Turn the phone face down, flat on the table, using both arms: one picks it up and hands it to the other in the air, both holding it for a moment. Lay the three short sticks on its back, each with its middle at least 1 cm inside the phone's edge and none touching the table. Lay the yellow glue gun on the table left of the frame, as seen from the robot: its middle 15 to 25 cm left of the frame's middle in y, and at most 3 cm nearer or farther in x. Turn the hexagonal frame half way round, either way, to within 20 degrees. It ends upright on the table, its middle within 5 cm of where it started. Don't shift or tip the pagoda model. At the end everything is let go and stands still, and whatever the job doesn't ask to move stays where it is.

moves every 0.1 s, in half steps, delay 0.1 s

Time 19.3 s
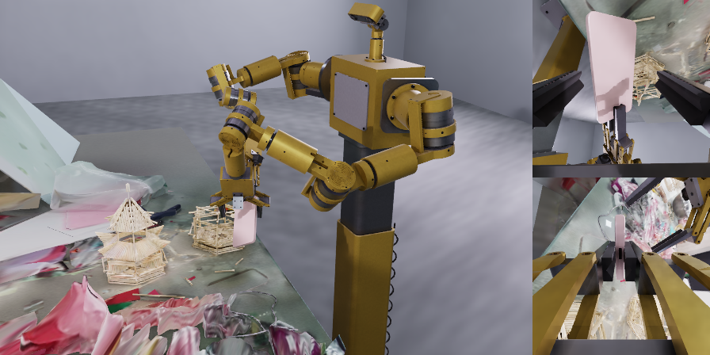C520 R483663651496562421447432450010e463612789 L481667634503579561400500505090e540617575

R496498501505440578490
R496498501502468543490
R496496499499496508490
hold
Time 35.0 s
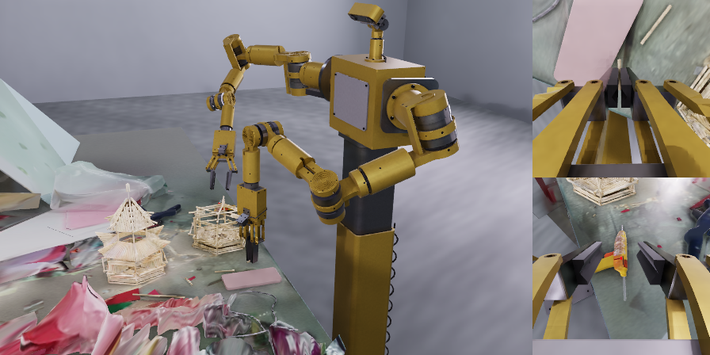C520 R456694758492574434401500512047e474595883 L490706639500600501432499573003e536631596

L547516438498520499498e535520442
L520508473e515508476
L505504493
hold
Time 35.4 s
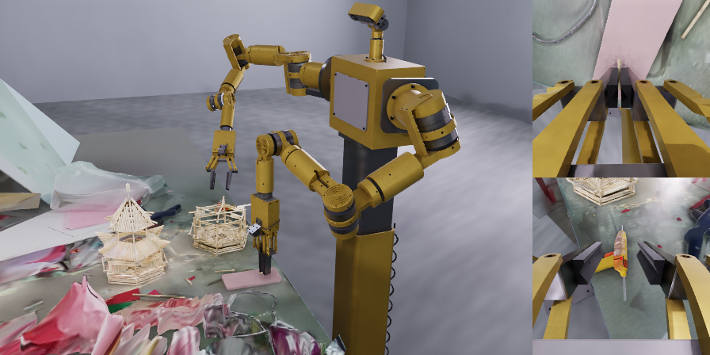C520 R456694758492574434401500512047e474595883 L497708629500600500442500581003e543635585

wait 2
L500506500
L500514500
L503510499498500499516
L503502499498500499516
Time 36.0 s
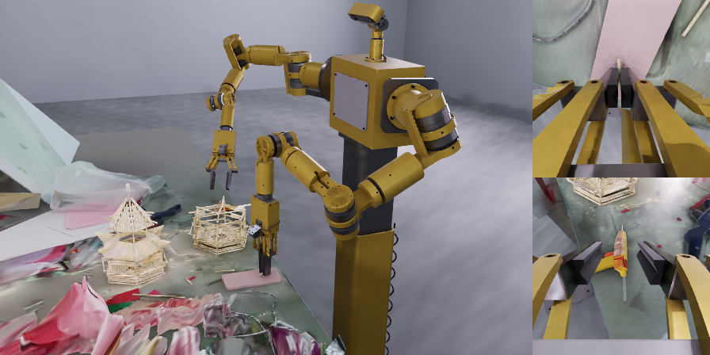C520 R456694758492574434401500512047e474595883 L497710629500600500442500581004e543636585

L499500502500500500513
hold
hold
hold
